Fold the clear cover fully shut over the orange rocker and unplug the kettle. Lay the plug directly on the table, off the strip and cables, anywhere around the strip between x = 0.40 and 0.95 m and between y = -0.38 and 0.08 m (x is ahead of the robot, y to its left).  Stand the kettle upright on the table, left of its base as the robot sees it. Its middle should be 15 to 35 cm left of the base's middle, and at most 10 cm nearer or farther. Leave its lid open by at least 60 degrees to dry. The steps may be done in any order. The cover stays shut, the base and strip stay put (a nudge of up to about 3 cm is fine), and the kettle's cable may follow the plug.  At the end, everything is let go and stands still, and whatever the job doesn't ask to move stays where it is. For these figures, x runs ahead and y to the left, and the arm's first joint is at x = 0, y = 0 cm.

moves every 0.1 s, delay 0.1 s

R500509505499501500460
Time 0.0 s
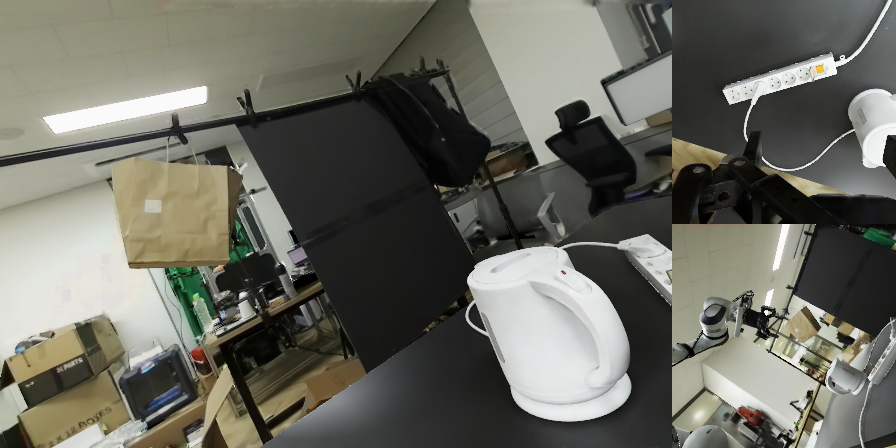C500 R620462344497598520421510439088e655395215

R501517511499503500460
R501535522497506500460
R502551533497509501468
R503567543495511501478
R504577550494513501488
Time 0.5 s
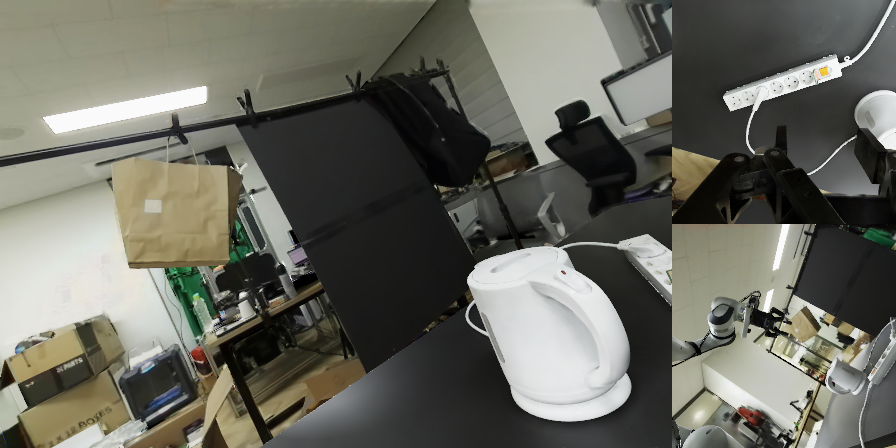C500 R620471349498598518419509442049e652395221

R504581553494514501500
R503580556494515501500
R502578559494515501500
R502577561494515501500
R502578562494515501500
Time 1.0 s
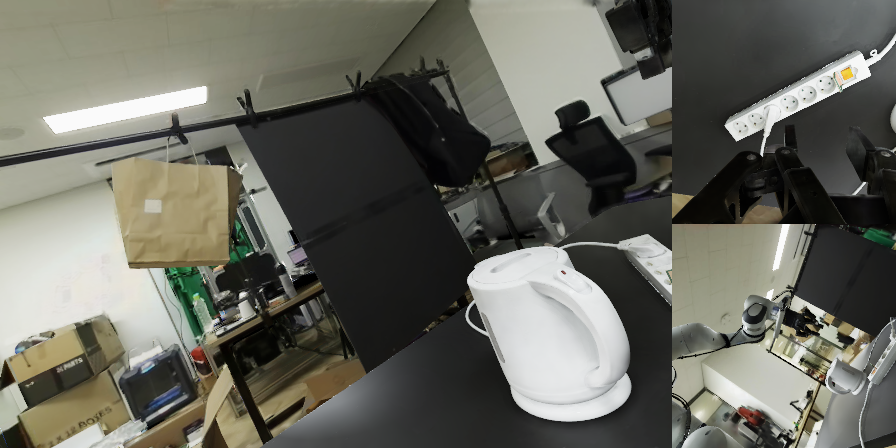C500 R622501364500599510411505455042e643397246

R502579563494515501500
R502580561494515501500
R502580560494516501500
R501576555496513501500
R501572550497510500500
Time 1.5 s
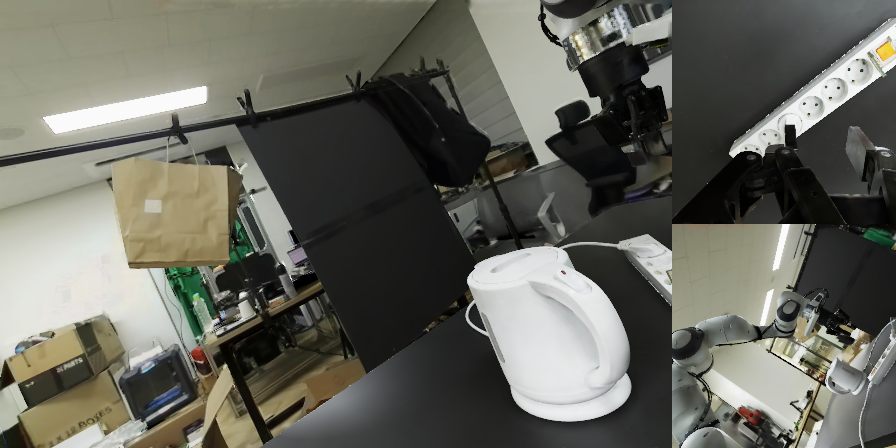C500 R623528380500600502405501470042e635409272

R500563542499506500500
R498555535500504501500
R497543528501503501500
R497534522
R497522517
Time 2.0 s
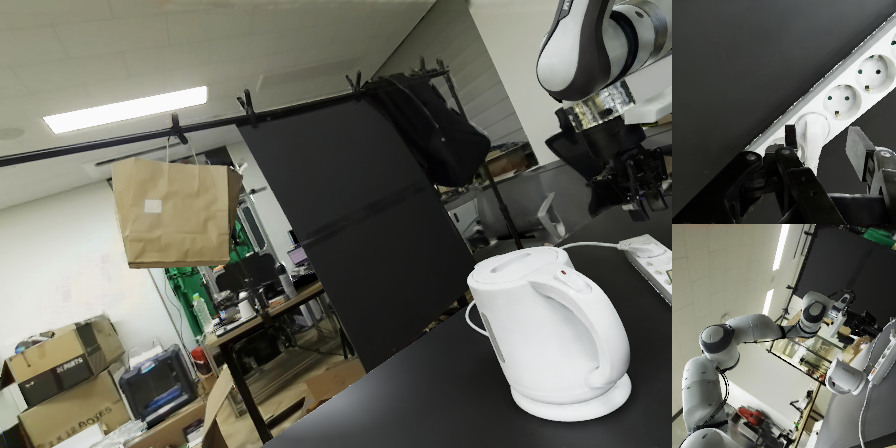C500 R624554392501600499403501476042e631427290

R497514514
R497507511
R497502509
R497500507
R497500506
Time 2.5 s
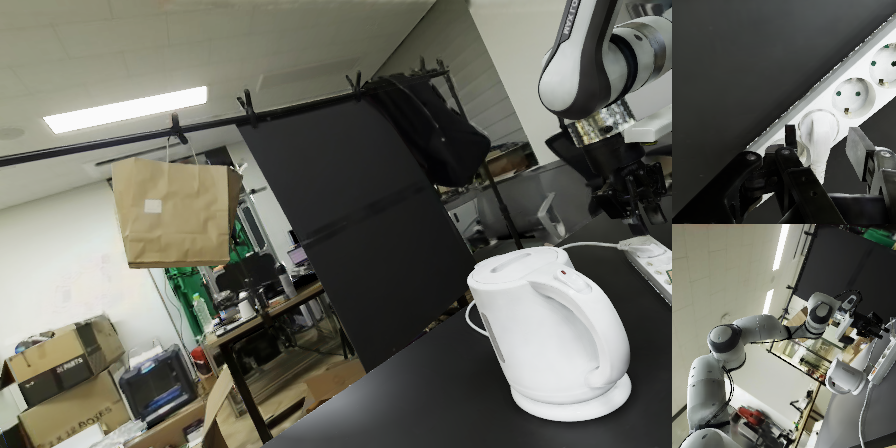C500 R624559395502600499403501477042e631432293

R498500504
R499501503
hold
hold
hold
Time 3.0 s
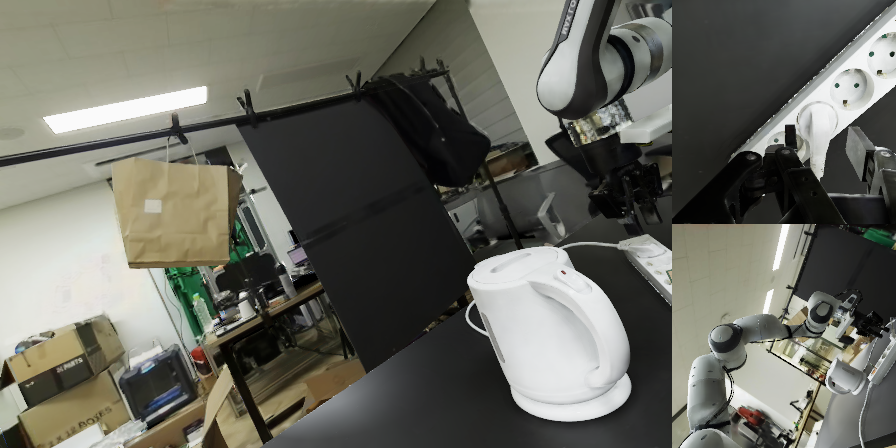C500 R623558396500600500402500478042e631432294

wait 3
R498506502
R497511504500501500500
R496515506
R497514506
R498514505
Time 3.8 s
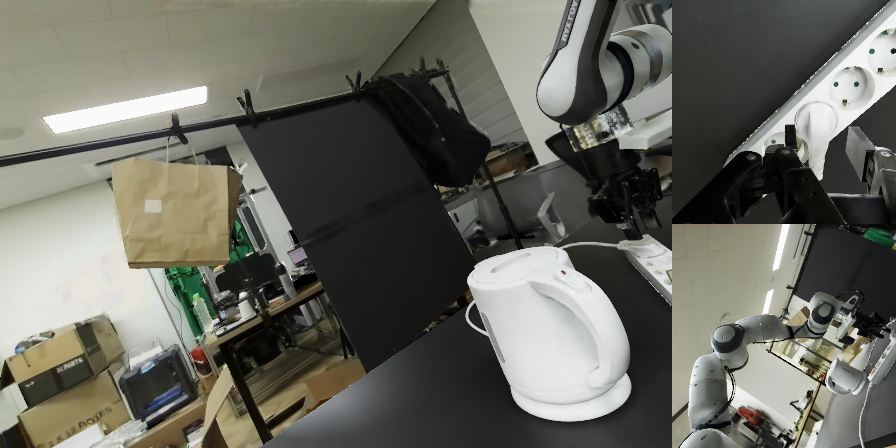C500 R622560397500600500402500479042e631434295

R499512504
R499511503
R500510502
R500510502
R500509501
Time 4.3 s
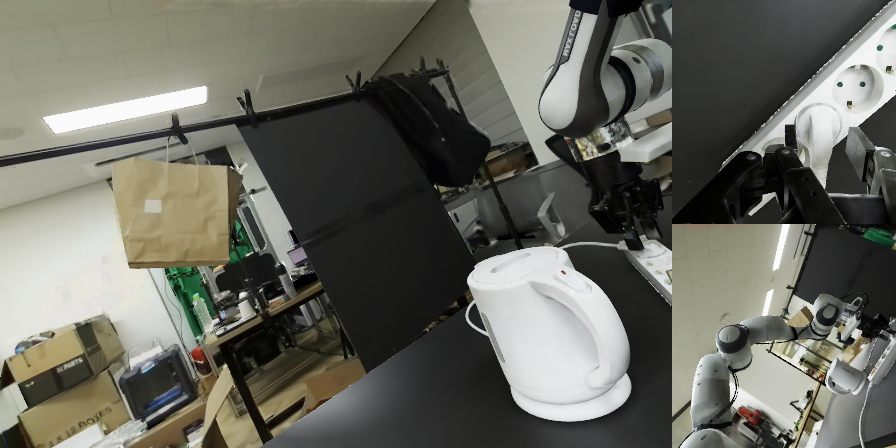C500 R622565398500600500402500479042e630437297

R500506501
R500503501
hold
hold
hold
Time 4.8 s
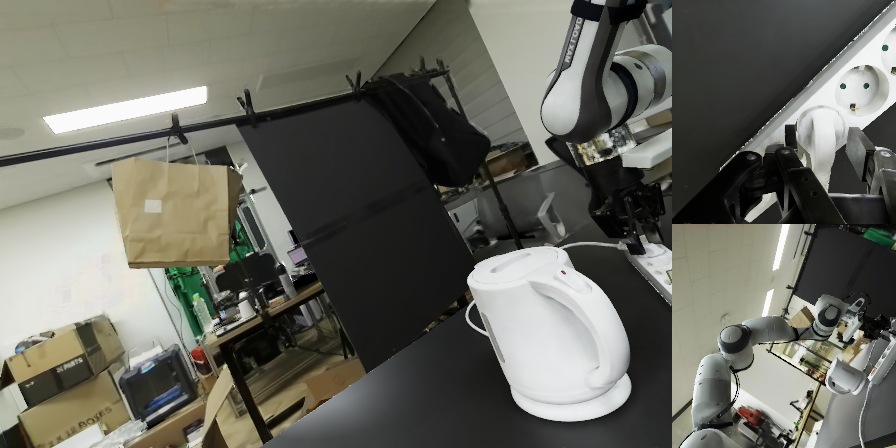C500 R622567398500600500402500479042e630439297

hold
hold
hold
R500501499500500500460
R500501499500500500460
R500500500500500500461
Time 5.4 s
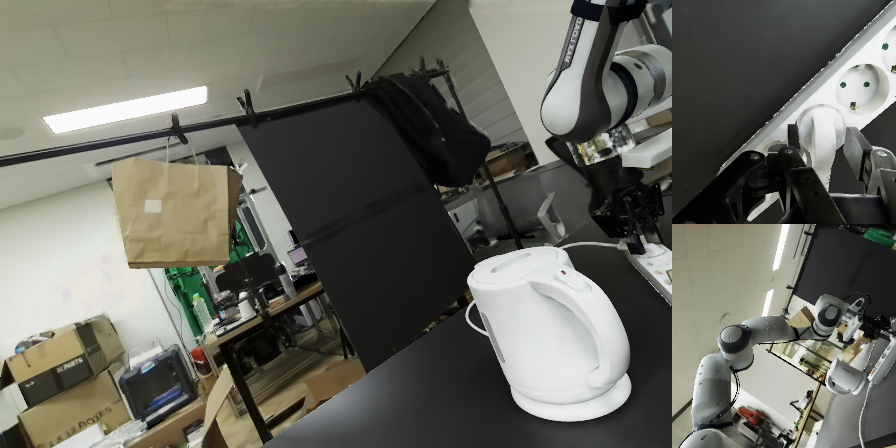C500 R622567398500600500402500479039e630439297

R500500500500500500472
R500500500500500500482
R500500500500500500487
R500500500500500500487
R500500500500500500487
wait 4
R500492500
R500484500
R500475500
R500466499
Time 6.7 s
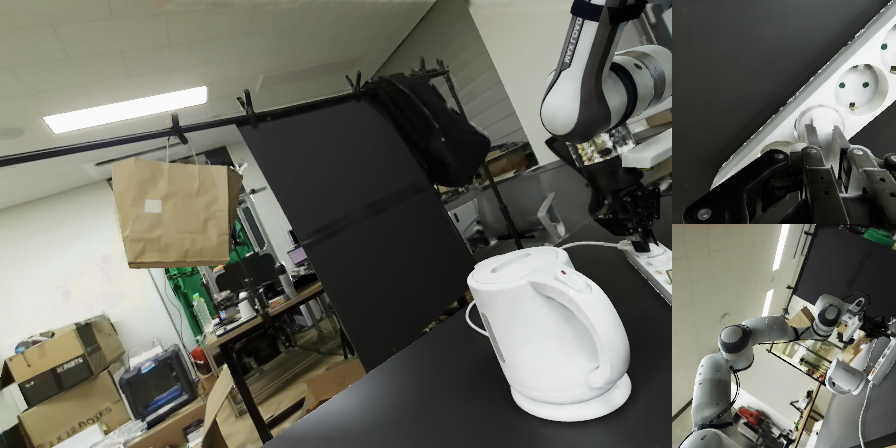C500 R622567398500600500402500479014e630439297

R501462498
R502461495
R503468493
R504476491
R505485490
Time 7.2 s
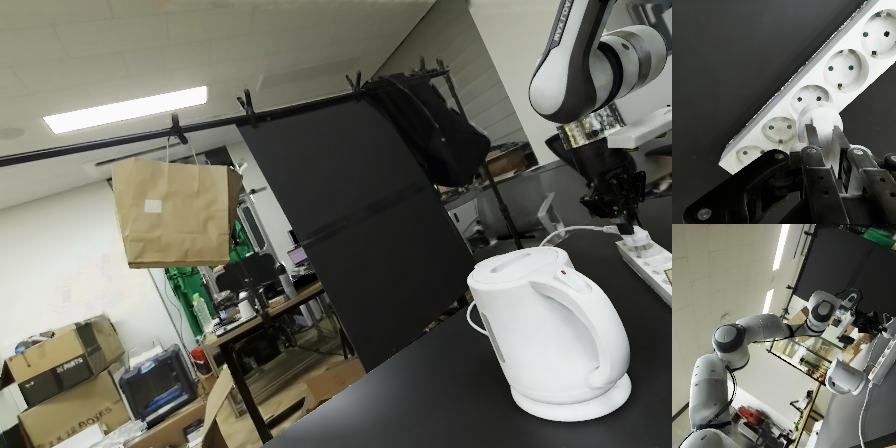C500 R620558401498600502402499479014e631435295

R506490489497500498490
R506493489497500498490
R506493490498500498490
R506492491
R506492491
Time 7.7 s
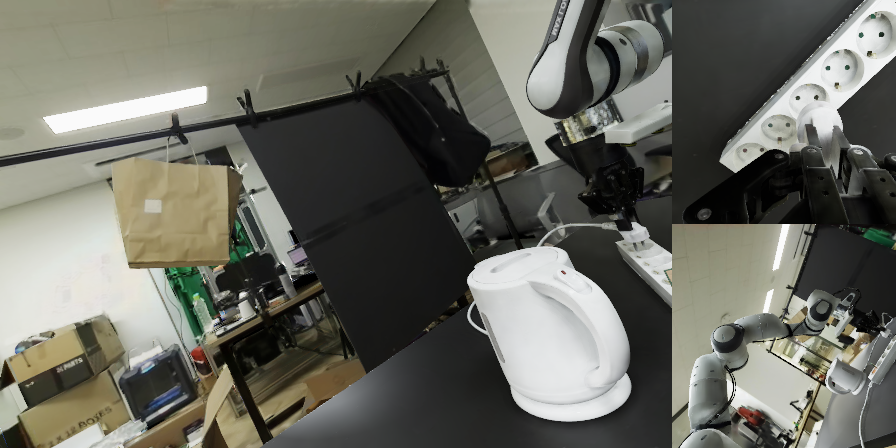C500 R620556400498600501402499479014e631434295

R505493491
R504494492
R502496494
R501498496
hold
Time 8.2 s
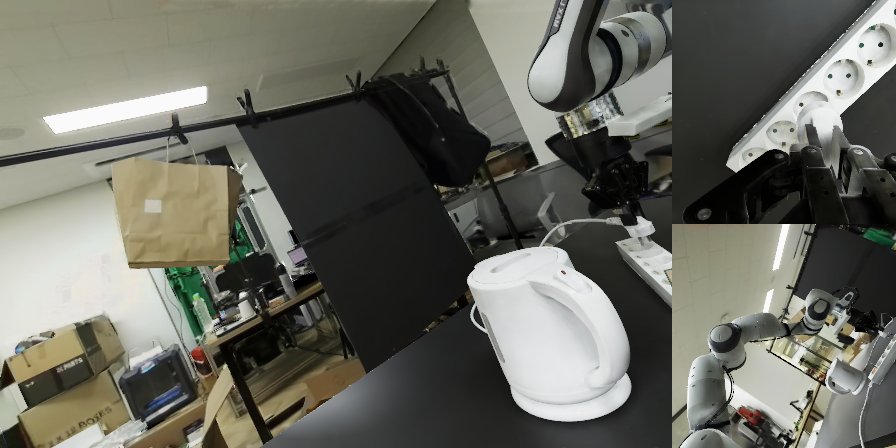C500 R622554398499600500402499479014e632432294

hold
R500502502
R500501503
R500501503
R500501503
R500501503
R500501503
R500501503
R500501503
R499501503
R499501503
R499501503
R500501503
R500501503
R500502502
R500502502
R500502501
R500502501
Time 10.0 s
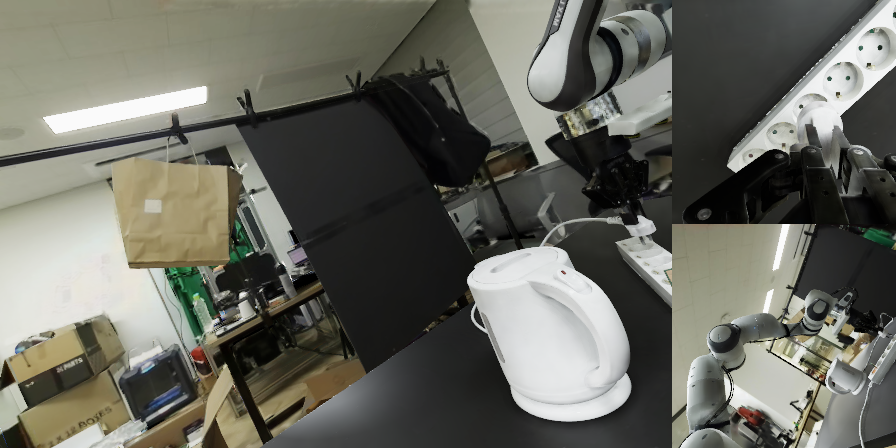C500 R622554398500600500402500479014e631431293

hold
hold
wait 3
R491499504
R482499508
R465499515
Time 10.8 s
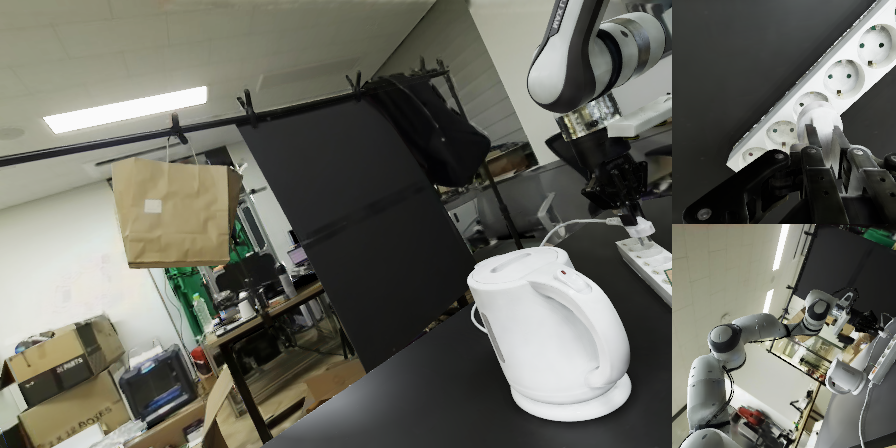C500 R621554399500600500402500479014e630432294

R450499519
R445504520
R446509521
R460521516
R474532513
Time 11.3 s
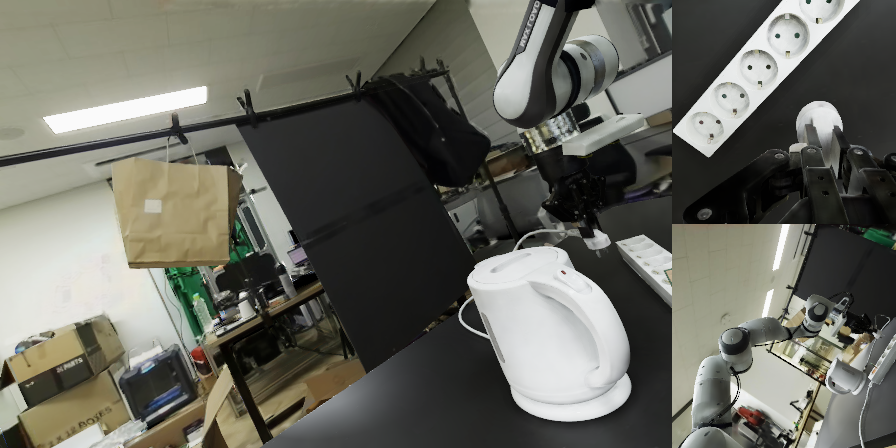C500 R605554405499600502402500479014e626439296

R487540508
R495543504
R497539503
R497534503
R497524504
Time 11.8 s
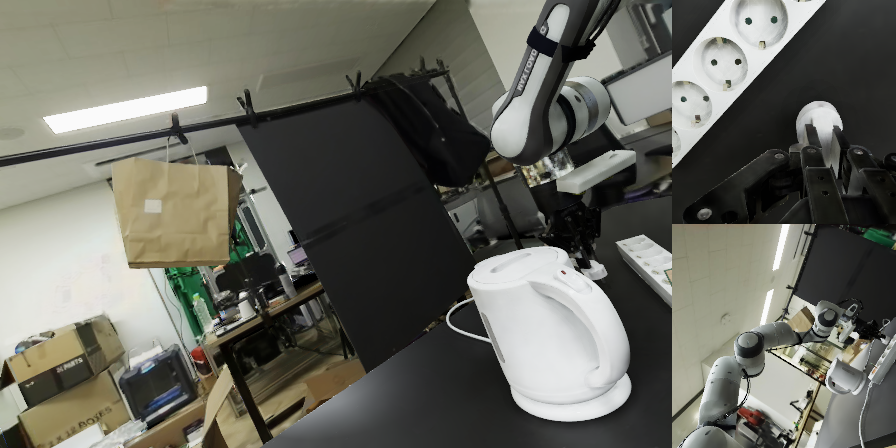C500 R601568407501600500402501479014e623451300

R497516503
R497508503
R497503502
R497500502
R497500501
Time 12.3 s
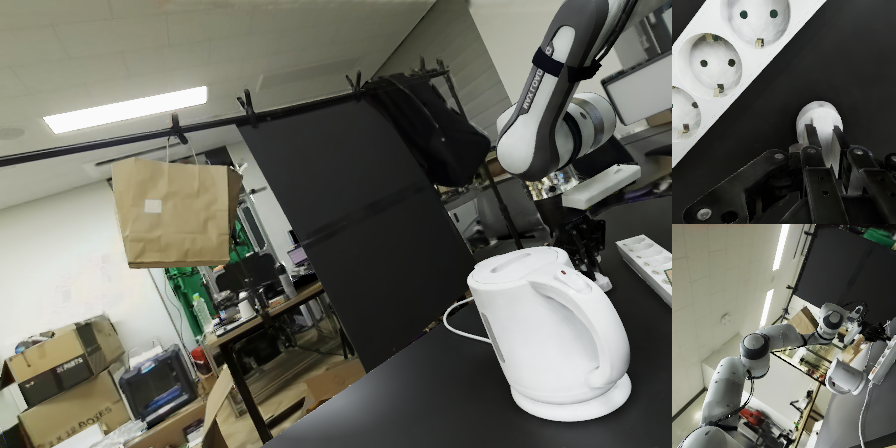C500 R601573407501600500402501479014e622455302

R497501500
R497501499
R497501499
R498500499
hold
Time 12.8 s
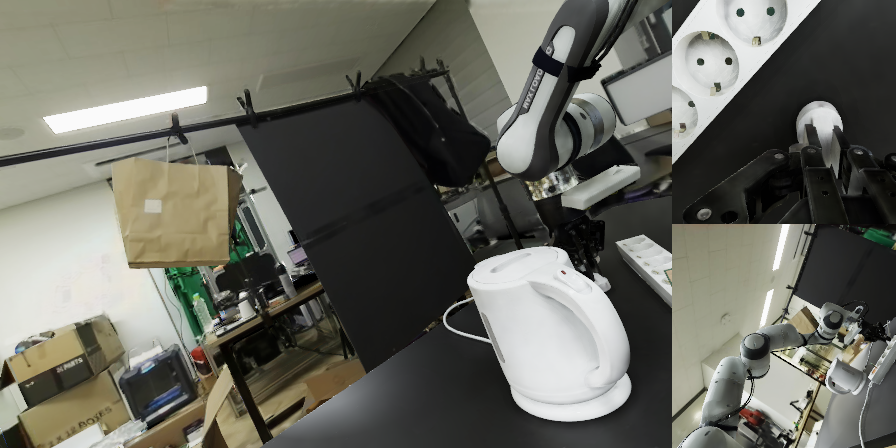C500 R600574408500600500402500479014e623456302

hold
hold
hold
R500500500499500500519
R500500500499500500519
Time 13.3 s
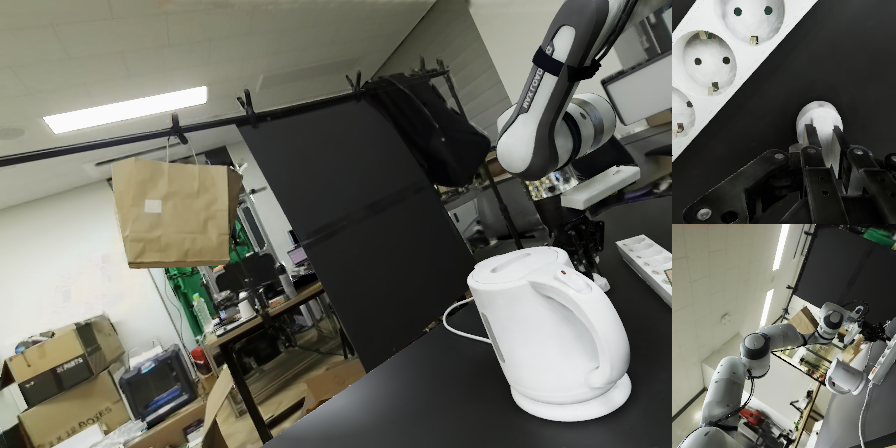C500 R600574408500600500402500479014e623456302

R500500499499500500519
R501500498499500500509
R501501498
hold
hold
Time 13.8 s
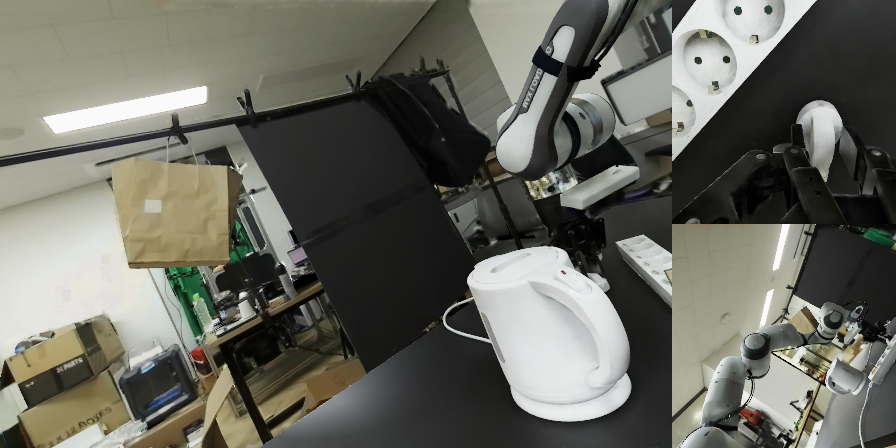C500 R600573408500600500402500479033e623456302

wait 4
R500490500
R500480500
R502469495500497500500
R505459489500494500500
R510464478500485500500
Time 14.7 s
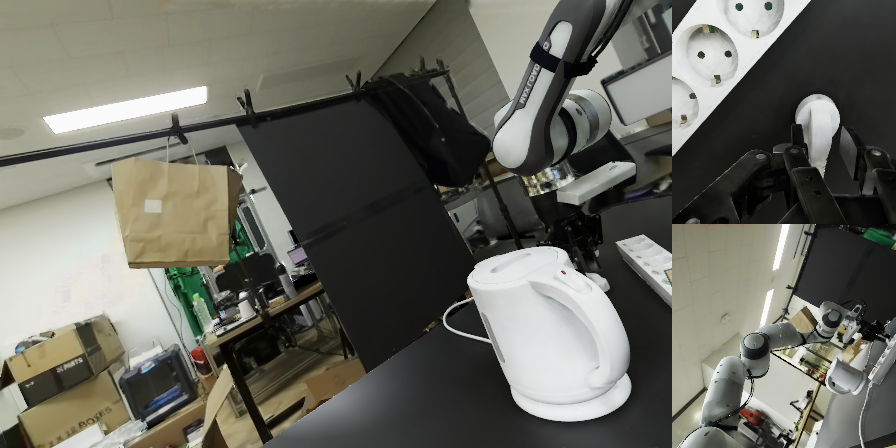C500 R599570409499600500402499479033e623454302

R515473467499476499500
R519484457499470499500
R520492453500468499500
R520495451500467500500
R520495450501466500500
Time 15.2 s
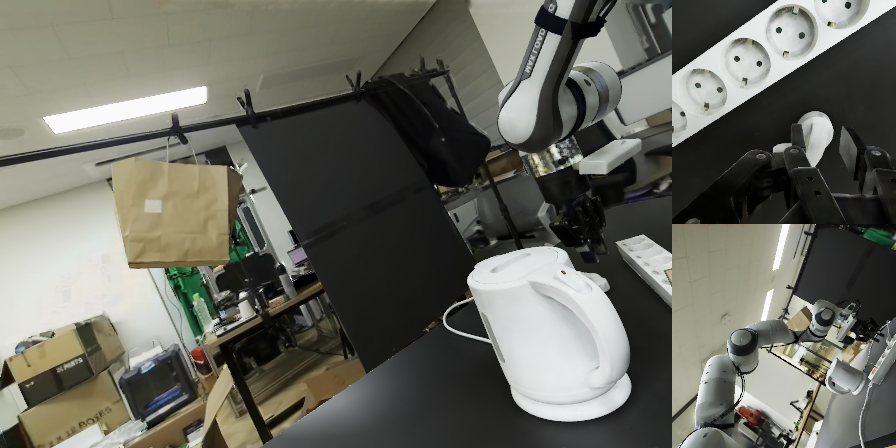C500 R603564402500600499412499453033e626443298

R518493451501466500500
R518492452501466500500
R514491455501468500500
R511492460502471500500
R505494458502480500500
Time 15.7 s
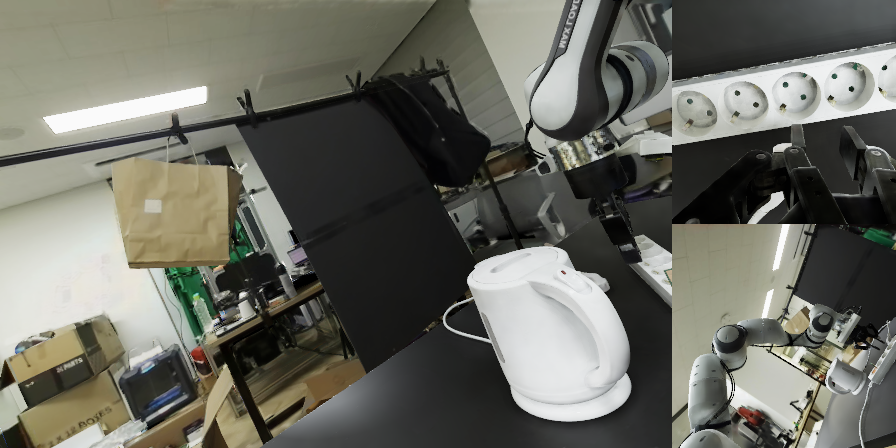C500 R608565390500600498434498425033e630434295

R500497455502487500500
R495499455502493500500
R491499457502495500500
R491497462502497500500
R491495466503497499500
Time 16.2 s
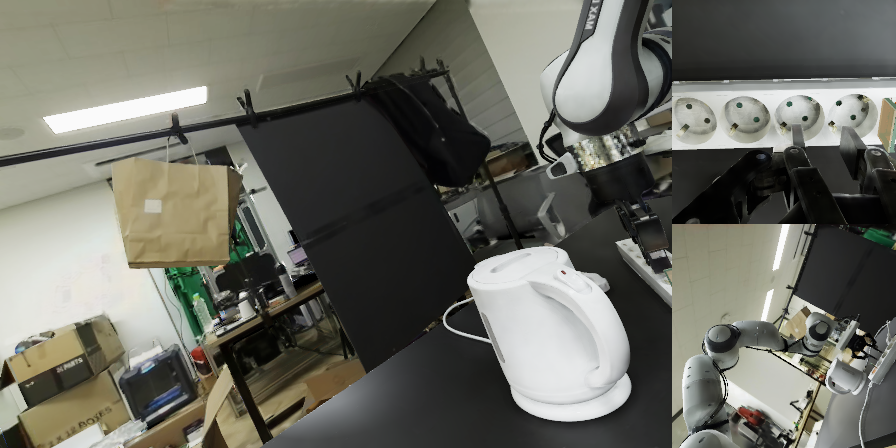C500 R606567377499600497447497415033e631427290

R492494469503498499500
R492494470
R493496472
R495498474
R498501479
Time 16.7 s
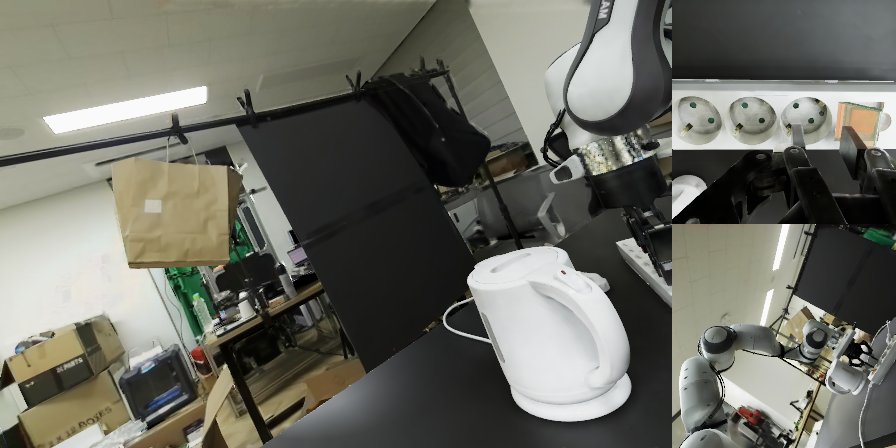C500 R602568369499600497449497414033e630424288

R500503484
R502503489
R503504492
R503505494
R503508494
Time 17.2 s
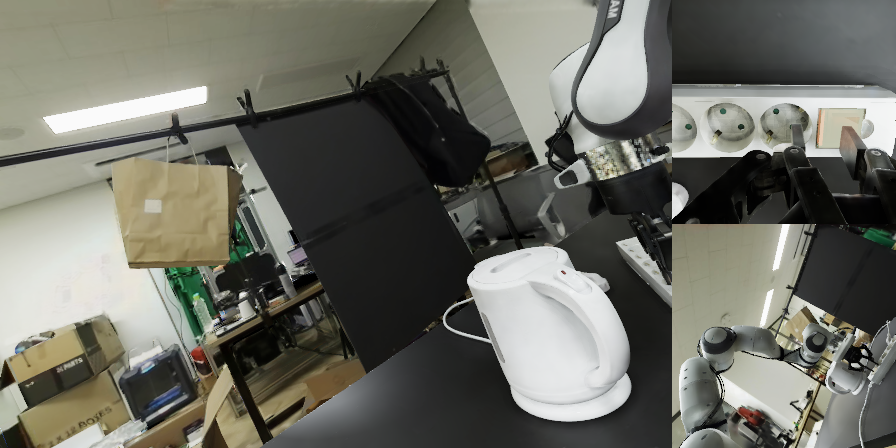C500 R601570366499600497449497414033e629424287

R503508494
R503508494
R503508494
R503508494
R503508494
R503508494
R503508494
R503508494
R502498494503499499523
R501488494503497499523
R498467494502493499520
R495446494502490499509
R493422493502485500500
